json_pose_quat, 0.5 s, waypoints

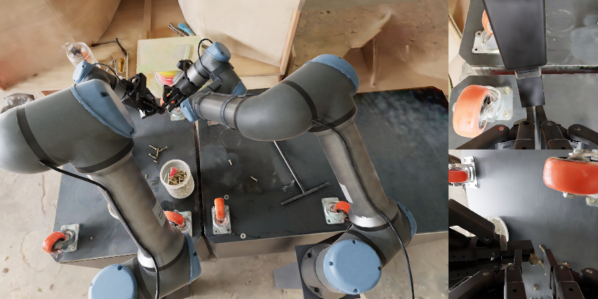R 625 184 147, -15 70 -70, -1 -71 -71, 24. L 621 212 133, 0 -62 -79, -100 0 0, 5. Camera -16 11 1074, 43 -3 -90, -10 -100 -2
{"right": {"position": [0.625, 0.184, 0.147], "rotation": [0.383, -0.921, -0.026, 0.073], "gripper": 0.024}, "left": {"position": [0.621, 0.212, 0.133], "rotation": [0.233, 0.669, -0.668, 0.230], "gripper": 0.005}}

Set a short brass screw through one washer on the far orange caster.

{"right": {"position": [0.625, 0.185, 0.144], "rotation": [0.382, -0.921, -0.030, 0.074], "gripper": 0.000}, "left": {"position": [0.621, 0.212, 0.134], "gripper": 0.000}}
